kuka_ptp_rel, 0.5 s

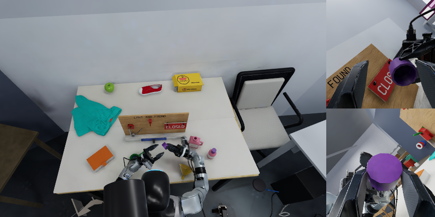R joints -37 -28 1 18 71 50 66, 308 -59 181, 23 87 43, 66 18 -73, 37. L joints -29 34 -26 -6 4 -33 -10, 281 -16 207, 37 -87 34, -48 -49 -73, 56. Camera -82 -23 1177, 55 -2 -84, -5 -100 -1

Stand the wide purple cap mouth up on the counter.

R: PTP_REL {A1 -0.27, A2 1.05, A3 0.49, A4 0.72, A5 0.25, A6 -0.09, A7 0.69}
R: GRIP(26.0)
L: PTP_REL {A1 -1.43, A2 -5.50, A3 0.18, A4 18.67, A5 1.36, A6 -17.69, A7 1.56}
L: GRIP(55.0)
